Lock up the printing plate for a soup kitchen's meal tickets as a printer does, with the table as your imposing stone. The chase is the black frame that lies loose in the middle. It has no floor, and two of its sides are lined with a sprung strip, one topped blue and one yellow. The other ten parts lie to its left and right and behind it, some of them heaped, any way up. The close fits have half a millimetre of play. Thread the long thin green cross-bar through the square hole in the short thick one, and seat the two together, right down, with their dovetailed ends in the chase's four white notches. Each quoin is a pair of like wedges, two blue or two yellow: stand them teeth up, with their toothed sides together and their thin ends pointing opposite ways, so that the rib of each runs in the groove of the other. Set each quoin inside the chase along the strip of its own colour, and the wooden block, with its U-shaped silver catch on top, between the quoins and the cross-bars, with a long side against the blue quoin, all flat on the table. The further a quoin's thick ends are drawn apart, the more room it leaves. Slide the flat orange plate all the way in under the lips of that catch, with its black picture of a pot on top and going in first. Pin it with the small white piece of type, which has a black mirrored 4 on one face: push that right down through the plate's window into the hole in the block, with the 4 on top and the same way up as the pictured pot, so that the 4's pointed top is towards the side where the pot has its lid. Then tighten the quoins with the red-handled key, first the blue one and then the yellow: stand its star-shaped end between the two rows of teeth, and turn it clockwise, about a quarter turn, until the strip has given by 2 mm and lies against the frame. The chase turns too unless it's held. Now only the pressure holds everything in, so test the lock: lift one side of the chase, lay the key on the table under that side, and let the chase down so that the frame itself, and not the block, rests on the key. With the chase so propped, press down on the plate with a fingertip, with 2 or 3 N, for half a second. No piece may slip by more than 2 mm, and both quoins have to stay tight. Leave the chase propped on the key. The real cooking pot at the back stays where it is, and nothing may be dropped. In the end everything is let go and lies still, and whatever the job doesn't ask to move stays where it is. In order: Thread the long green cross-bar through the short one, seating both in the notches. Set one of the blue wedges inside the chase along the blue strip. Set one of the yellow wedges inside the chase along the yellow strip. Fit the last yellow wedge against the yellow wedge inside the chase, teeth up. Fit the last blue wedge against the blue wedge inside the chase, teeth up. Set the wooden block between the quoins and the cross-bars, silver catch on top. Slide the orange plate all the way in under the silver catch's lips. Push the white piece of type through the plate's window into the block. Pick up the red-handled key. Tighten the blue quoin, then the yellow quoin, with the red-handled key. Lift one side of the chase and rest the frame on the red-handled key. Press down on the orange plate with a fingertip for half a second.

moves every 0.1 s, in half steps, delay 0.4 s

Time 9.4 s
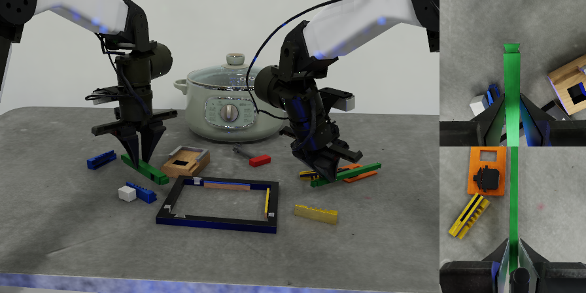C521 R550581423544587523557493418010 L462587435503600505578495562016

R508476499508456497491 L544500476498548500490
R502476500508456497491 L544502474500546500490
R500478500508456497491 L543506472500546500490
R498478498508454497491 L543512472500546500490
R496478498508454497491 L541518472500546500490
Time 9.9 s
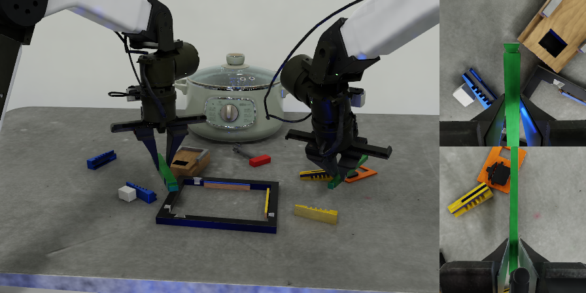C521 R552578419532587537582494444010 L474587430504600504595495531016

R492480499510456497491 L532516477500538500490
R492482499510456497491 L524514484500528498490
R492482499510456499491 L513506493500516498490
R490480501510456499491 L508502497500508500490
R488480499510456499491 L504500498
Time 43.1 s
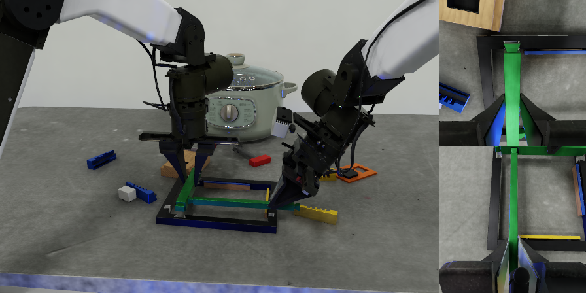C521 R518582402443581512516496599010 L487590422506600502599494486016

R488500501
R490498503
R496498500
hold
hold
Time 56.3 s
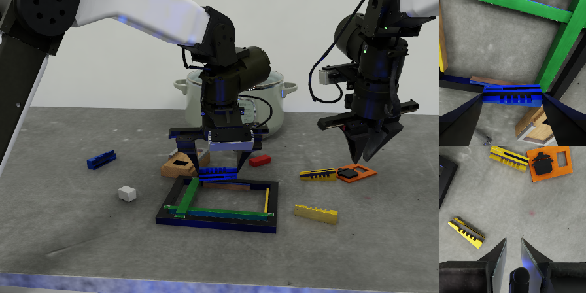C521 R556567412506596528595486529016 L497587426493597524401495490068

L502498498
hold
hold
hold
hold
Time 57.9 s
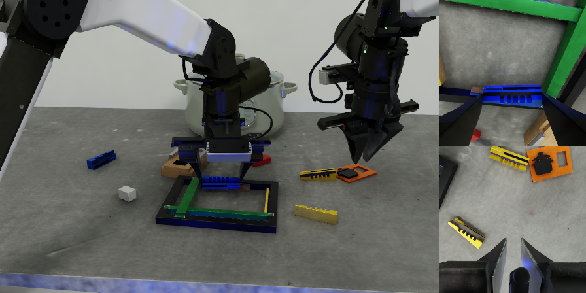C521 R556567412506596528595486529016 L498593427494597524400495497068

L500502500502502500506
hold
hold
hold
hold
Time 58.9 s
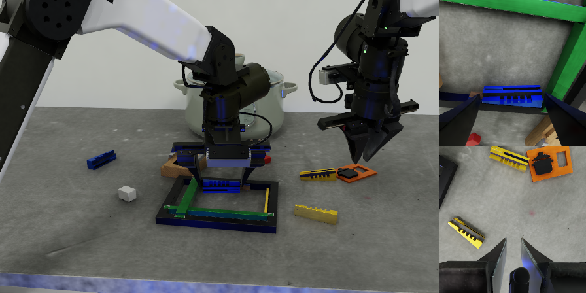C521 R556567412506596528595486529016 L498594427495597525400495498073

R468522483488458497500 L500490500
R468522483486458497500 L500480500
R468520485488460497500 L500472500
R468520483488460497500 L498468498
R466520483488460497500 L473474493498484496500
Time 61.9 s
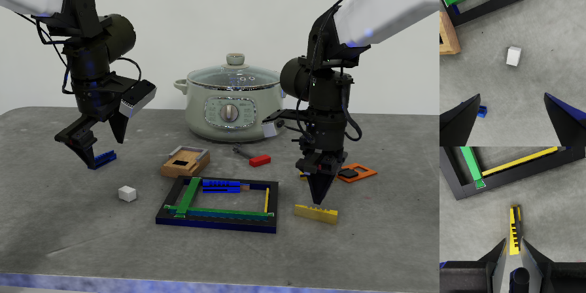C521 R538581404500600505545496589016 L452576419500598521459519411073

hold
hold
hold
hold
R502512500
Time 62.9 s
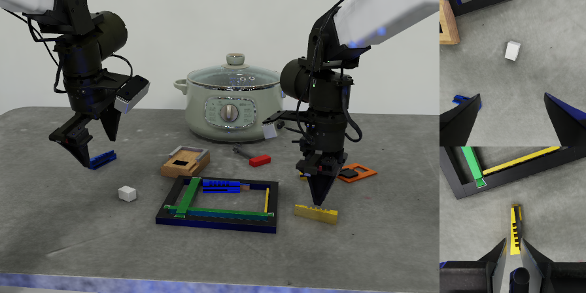C521 R538582404501600504545496589016 L450575418500598521466520408073

R502514500
R502514502
R502508502
R500506502
R500506502502502500484
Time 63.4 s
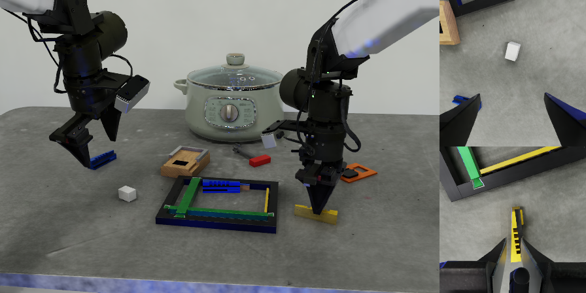C521 R538586404500600504544496590016 L450575418501598521466520408073

R502506502502502500484
R502506498498500500491
R500506498498500500491
R500506498498500500491
R500506498
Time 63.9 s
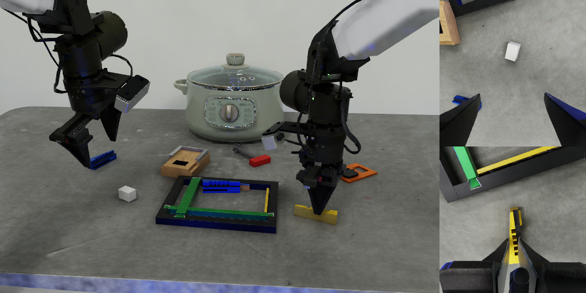C521 R538586404501600505544495589009 L450575418501598521466520408073

R500506498
R500506498
R500506498
R500498498
R500490498
R500474498
R500458500
R495466507502484500491
R489480511502468500491
R483492512502458500491
R483492514502456500491
R483492514502454500491
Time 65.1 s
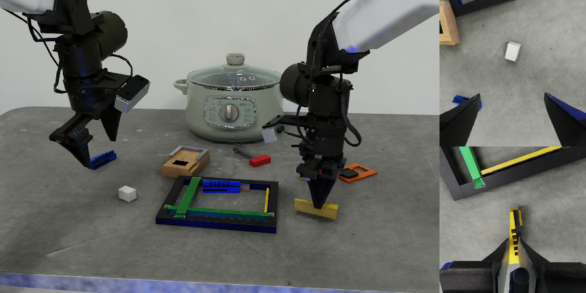C521 R537583404500600504543496590009 L450575418501598521466520408073

R483492514502454500491
R481494512502454500491
R481492514502454500491
R483492514502454498491
R483492514502454498491
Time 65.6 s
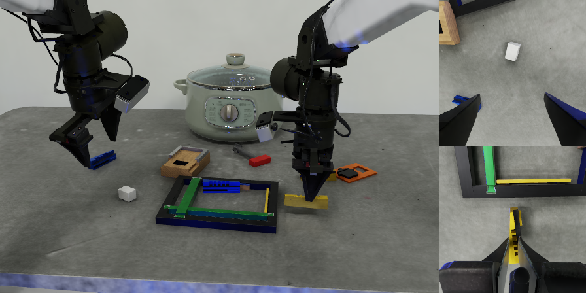C521 R533582407498600505514496599009 L450575418501598521466520408073

R485494512500454498491
R485494512502454498491
R485494512502454498491
R485492512502454498491
R485492514502456498491
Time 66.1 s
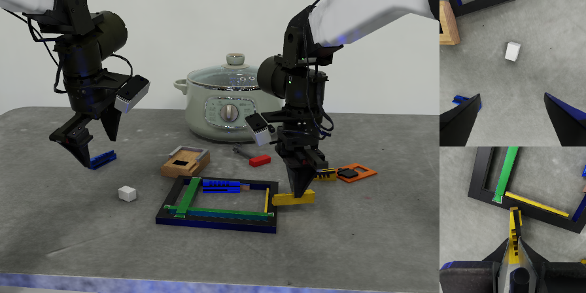C521 R528582409496600504478495598009 L450575418501598521466520408073

R485494512500456498491
R485494512500454498491
R487494511500454498491
R485494512502454498491
R485494510502454498491
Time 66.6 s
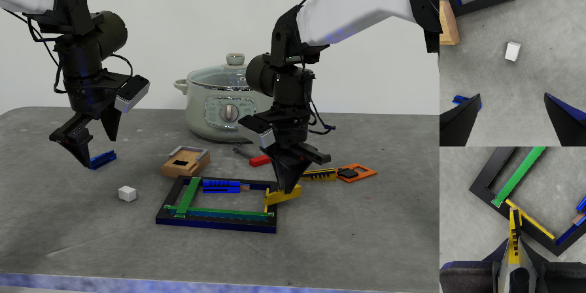C521 R524581412495600503446495584009 L450575418501598521466520408073

R485494510500454498491
R487494511500454498491
R487494509500454498491
R487494507500458498491
R492494503500470498491
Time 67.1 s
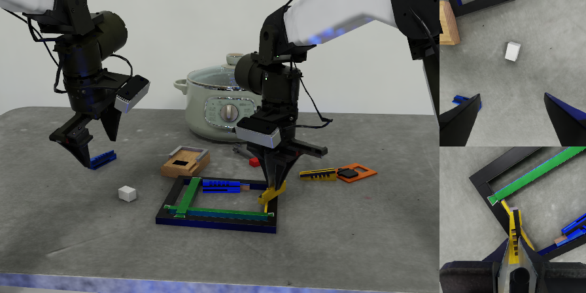C521 R520581414494600501421494561009 L450575418501598521466520408073

R494494503500472498491
R492494505500470498491
R490496505500470498491
R492496503500474498491
R496494500498478498491
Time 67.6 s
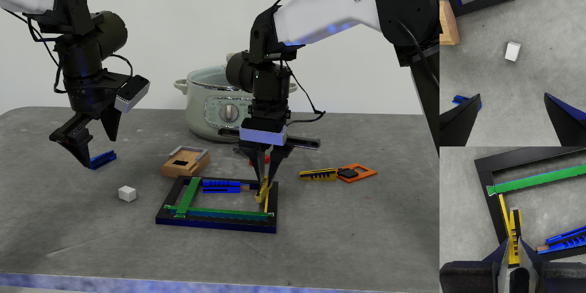C521 R517581417494600500406494534009 L450575418501598521466520408073

R498494500498486498491
R502496498498494498491
R504496496
R504496496
R504496496
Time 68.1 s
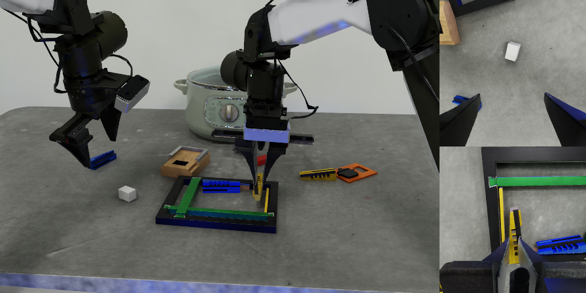C521 R515581418494600499401494516009 L450575418501598521466520408073

R504496496
R502496498
hold
hold
hold
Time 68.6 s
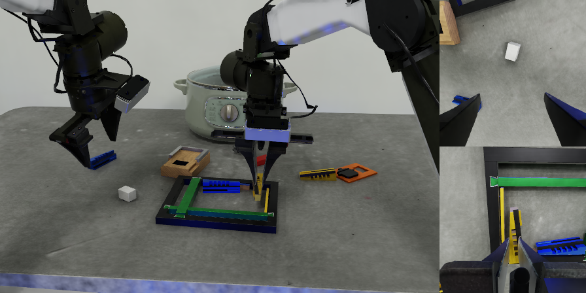C521 R515581418494600498401494514009 L450575418501598521466520408073

hold
R500516500502498498491
R498536502
R498534504
R500524504
R500510504
R502506502
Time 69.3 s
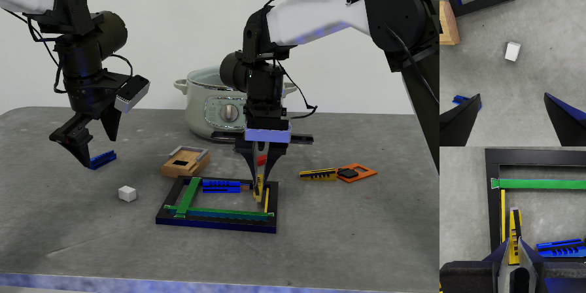C521 R515582417495600498401495514009 L450575418501598521466520408073

R502504502500500500514
R502504502500500500506
hold
hold
hold
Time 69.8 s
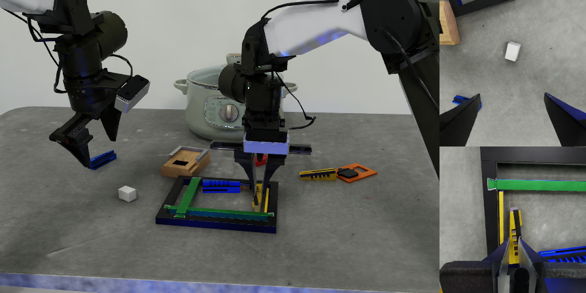C521 R515586417495600498401495513010 L450575418501598521466520408073

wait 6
R500490500
R500480500
R500470500
R502466500
R526476518506496495540
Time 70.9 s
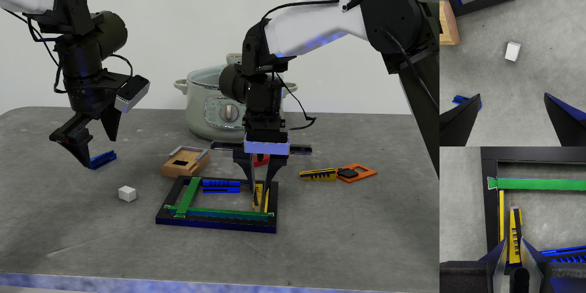C521 R515586418495600498401495513015 L450575418501598521466520408073

R550486535511494493540
R561492546515494490540
R561494550517492488531
R557494551517492488518
R555494547515492490507
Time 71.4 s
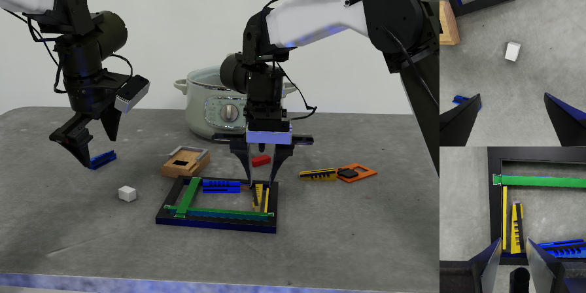C521 R517582419496600499401496512039 L450575418501598521466520408073

R553492545515492490500
R546492542513492491500
R540492536511494491500
R531492527509494493500
R524494524508494495500
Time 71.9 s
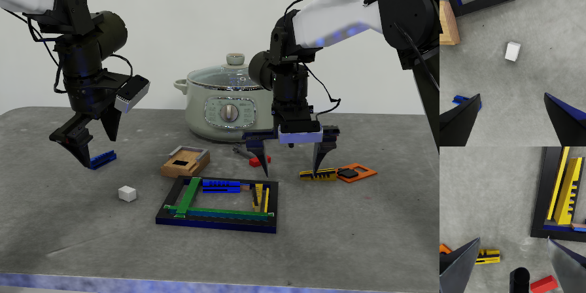C521 R531583430504599509400503507079 L450575418501598521466520408073

R516494517506496497500
R513494513506498497500
R513494511506498495500
R513492513506498495500
R514492515506498497500
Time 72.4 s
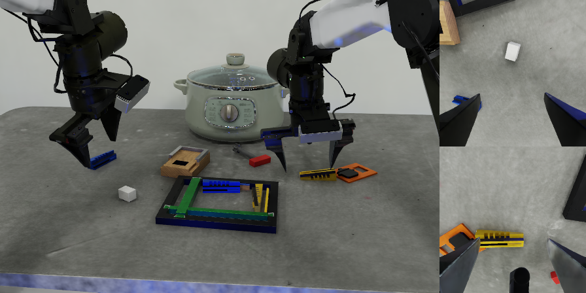C521 R540583437508598516400508504079 L450575418501598521466520408073

R514492515506498497500
R516492515506498497500
R511492509
R505492506
R500492504
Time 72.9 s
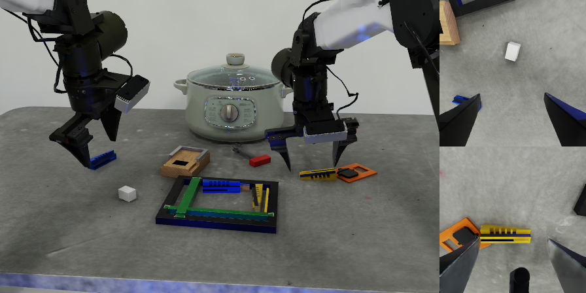C521 R542583439510598518400509502079 L450575418501598521466520408073

R500492504
R500492504
R500492504
R500492502
R500494502
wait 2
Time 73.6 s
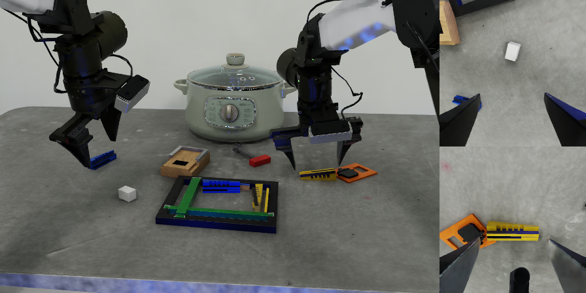C521 R544583440510598519401510502079 L450575418501598521466520408073

hold
R500510502504500500500 L518476498506506501460
R502520502506498499500 L536452494512510503460
R504526504506498499500 L541438492517512506460
R504520504 L543448490519512508478
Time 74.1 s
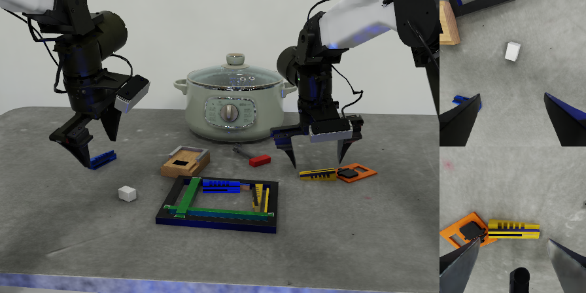C521 R544583440511597520401510502079 L450575418501598521466520408073

R504516504 L549454489521512510490
R504512502 L545460491521512508500
R504510500 L552468493523512510500
R504506498 L560472492527516509500
R504506498 L548480497521512506500
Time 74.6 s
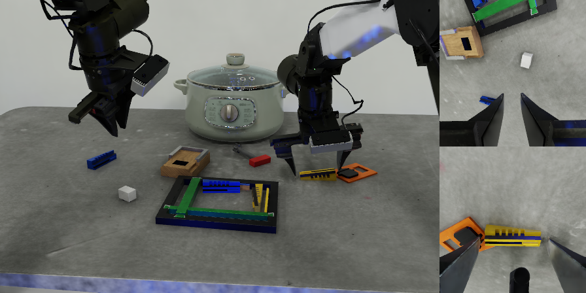C521 R545587440510597524401511501079 L460564418501594533456530416018

R504506498500500500478 L548486499523510508500
R504504500500500500478 L560488496527514509500
R504502500500500500488 L550492497523512506500
R502502498500500500491 L548494499523512506500
R500502498500500500491 L558496496527514509500
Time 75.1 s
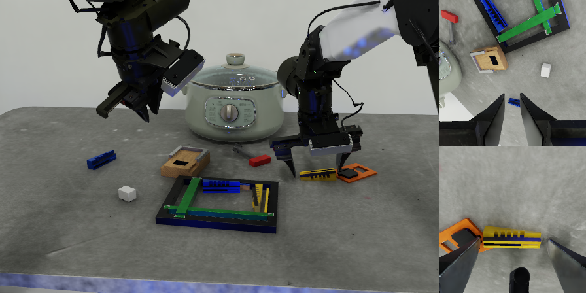C521 R545588440510597524401510501075 L474557416501587548443540429017

R500502500498500500491 L548498495521512508500
R502502500 L548504497523512508500
R500502498 L558510498529516509500
L552512497523514508500
R500496498 L546520499521512506500
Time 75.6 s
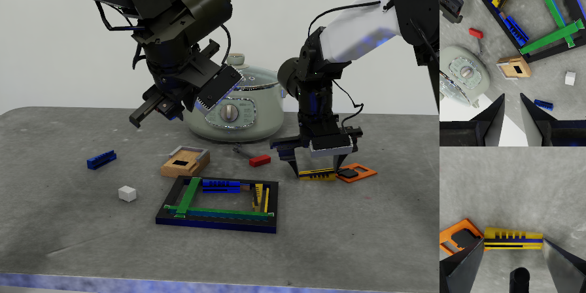C521 R545588441510596525401510500068 L488555414505578563432549445017

R500490498 L550530499525512508500
R500486500 L552538495523514508500
R498470502 L542532498521510506500
R498456502 L536530500519508504500
R483460492495512511490 L520520502512504503500
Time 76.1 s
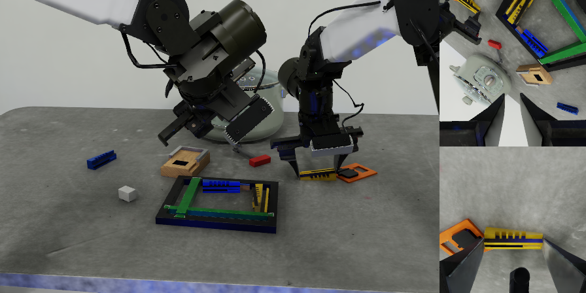C521 R545588440510597524401511500068 L500559413509566574424553462017

R468470481486522519490 L506506503506500501500
R459480470478528524490 L499496506
R454486464476528526490 L498498504
R454484464476528526490 L498500504
R454482466476530526490 L498500504
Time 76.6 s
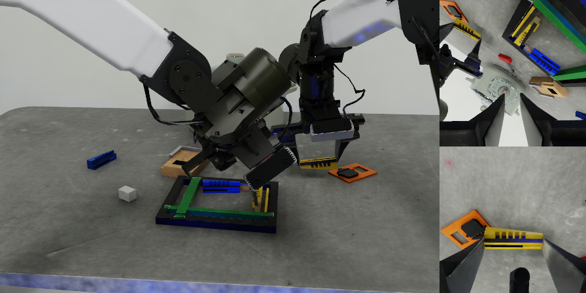C521 R544581440509597521400508504068 L509566412513558580419553475017

R454482466475530527490
R452482467475528527490
R452480467475528529490
R452480467477530528490
R450480467477530528490
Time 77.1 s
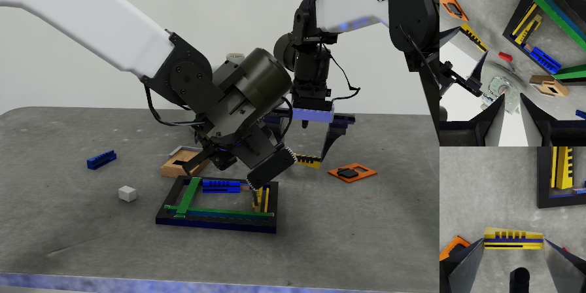C521 R534576434492600504404491526068 L508566413513557581419553475017

R451478471476530526490
R451474471477530528490
R449476469475530529490
R449474469475530529490
R449470469475530531490
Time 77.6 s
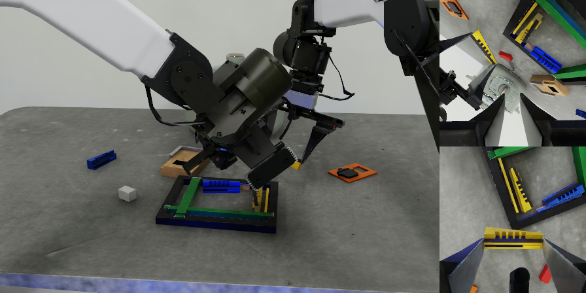C521 R525572428472595491415479549068 L508566413512557581419553475017

R449470473477528530490
R454474478481526528490
R462478484486520521490
R467478487490514517490
R471480489489512515490
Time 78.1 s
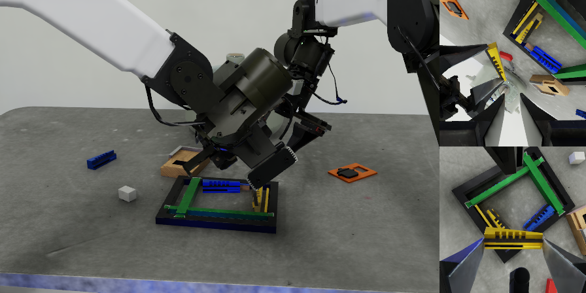C521 R515568422451585483434476571068 L508566413512557581419553475017

R477484492493508513490
R486486497497506508490 L500504504
R490488499499502506490 L501506510
R490488499499502506490 L501508512
R490488497501500506490 L503510512
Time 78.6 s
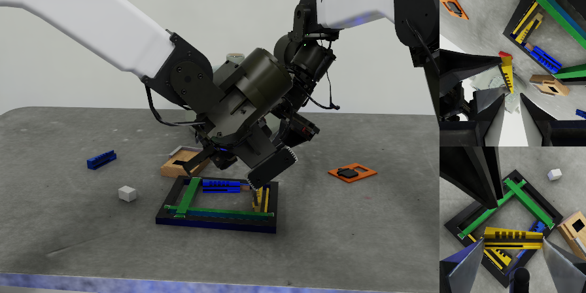C521 R510565419439578482446477581068 L508566413512557581419553475017

R490488497501500506490 L505512512
R492490499 L505510508
R496496500 L502506502
L502504498
L502504498
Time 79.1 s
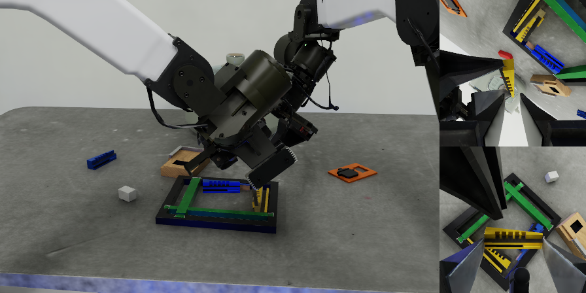C521 R509564419438576483448476582068 L509567416512557582419553475017

L502504498
L500504498
hold
hold
hold
hold
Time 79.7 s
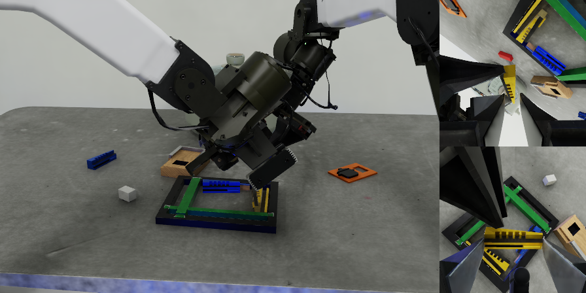C521 R508564419437575483448475582068 L509568417512557581419553475017

L500502504
L503504508
L505504510
L505504512502500498500
L505502512
L505504512
L505508510
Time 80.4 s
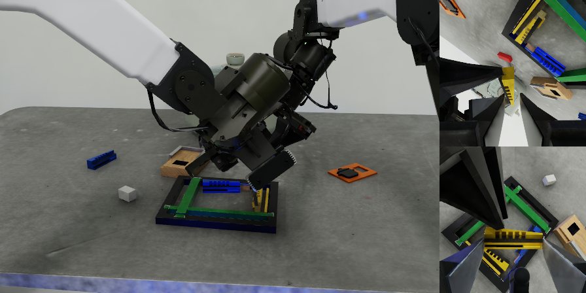C521 R508564419437575483449475582068 L509569417512557581419553475017

L505506510
L505502508
L504498504
L504498502500500498483
L502500502500500500483
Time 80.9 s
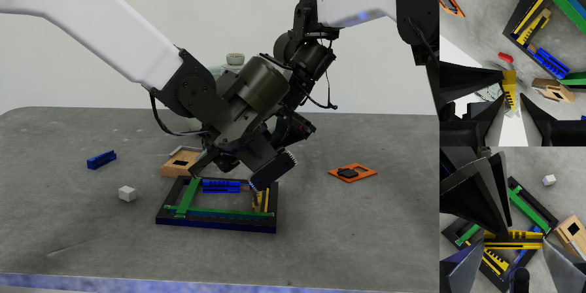C521 R508564419437575483449475582068 L510570420513557582420554475017

L500502500500500500490
L500502500500500500490
L500502500500500500490
hold
hold
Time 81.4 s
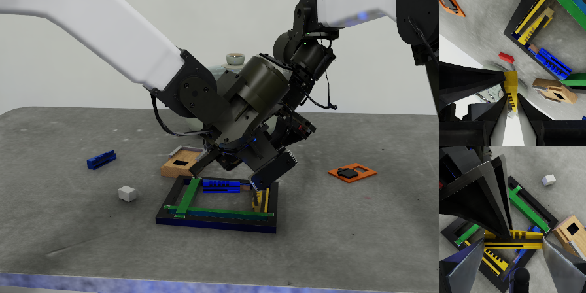C521 R508564419437575483449475582068 L510570421513556582420554475010

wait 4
R500500498498500500514
R500500498498500500511
R500500500500500500506
R502504504 L500496502
R502504504 L500496502
R502504504 L500496500
hold
hold
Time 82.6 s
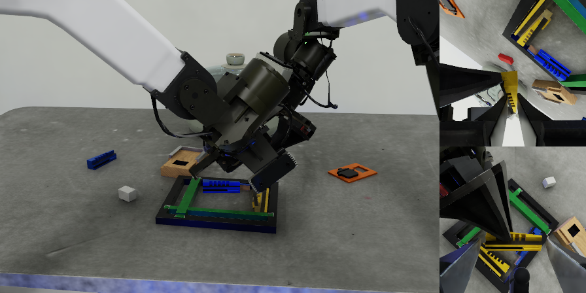C521 R508563418436575482449476582078 L510570420513557581420554475010

R504496502
R508492503
R515482505
R519478504
R531466507 L499488486
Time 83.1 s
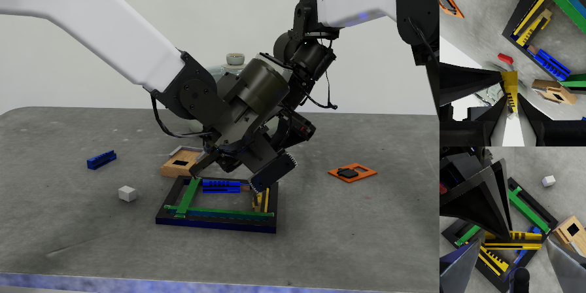C521 R508563419436575483449475582078 L510571420513557581420554475010

R539454508 L495482472
R548476499501514490500 L496486480
R553506487502526480500 L497498492
R553516489506534475500 L496502500
R554514495508538477500
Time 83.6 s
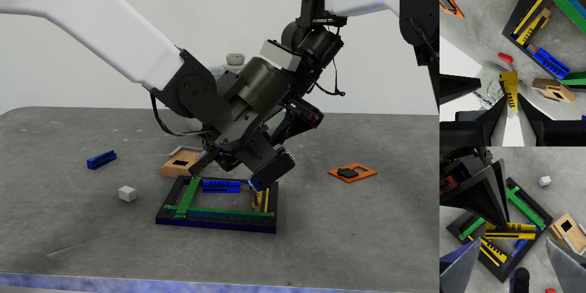C521 R512557421436575484449474582078 L510569419513556582419554476010

R556516496508538477500 L498512500493506509490
R556516498508538475500 L500524500486516519490
R556514496510538475500 L504532500483524528490
R556514496510540475500 L506536497481526530490
R556512496510540477500 L506538497479526530490
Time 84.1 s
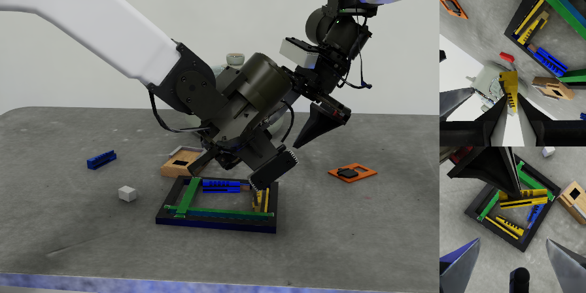C521 R524558417447585499463478590078 L510568417513557581419553476010

R556514496510538477500 L504538496479526530490
R558512494510538475500 L504538496479526532490
R558512494510538475500 L503538494479526532490
R558512494510540475500 L501538494479526532490
R558512496512540477500 L499538494479526530490
